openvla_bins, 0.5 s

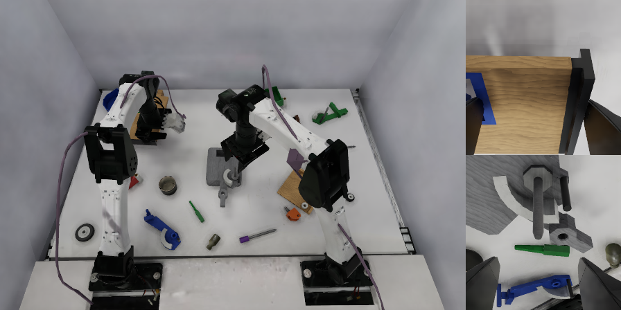R 7 25 820, -1 55 84, 62 66 -42, 56. L -307 -80 974, 2 51 86, -7 86 -51, 70. Camera 852, 1 -53 -85

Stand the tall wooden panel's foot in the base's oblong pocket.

129 114 122 160 76 128 255 163 115 98 155 120 75 81
